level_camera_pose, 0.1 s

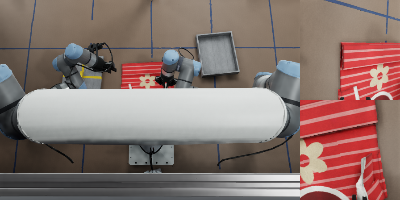R 76 1523 469, -3 98 -21, 99 0 -15, 12. L -236 1459 546, 51 86 0, 86 -51 4, 37. Camera 1602, -1 97 24, 100 1 0
R519881367497598479599500485012 L441865387551586500586449504037

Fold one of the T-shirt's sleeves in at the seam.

R519881367497598479599500485036
